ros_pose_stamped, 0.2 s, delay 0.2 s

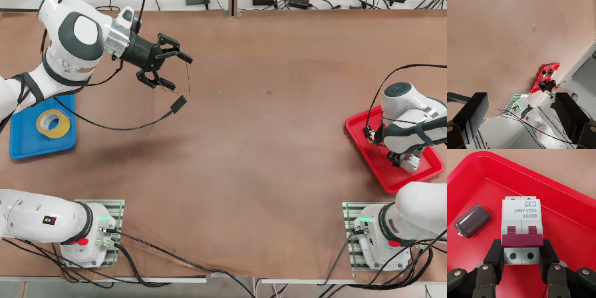R 238 -640 33, -35 -45 -82, -79 61 0, 38. L 419 160 337, -1 -70 -71, 56 -59 58, 83. Camera -51 21 1033, 31 2 -95, 0 -100 -2
right_pose: {position: {x: 0.2384, y: -0.6402, z: 0.0328}, orientation: {x: 0.422, y: -0.855, z: 0.131, w: 0.271}}
right_gripper: {position: 0.0375}
left_pose: {position: {x: 0.4189, y: 0.1598, z: 0.3374}, orientation: {x: 0.885, y: 0.268, z: -0.117, w: 0.363}}
left_gripper: {position: 0.0826}

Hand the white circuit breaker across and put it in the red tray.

right_pose: {position: {x: 0.2374, y: -0.6399, z: 0.0457}, orientation: {x: 0.425, y: -0.854, z: 0.134, w: 0.269}}
right_gripper: {position: 0.0581}
left_pose: {position: {x: 0.4187, y: 0.1598, z: 0.3374}, orientation: {x: 0.885, y: 0.269, z: -0.117, w: 0.362}}
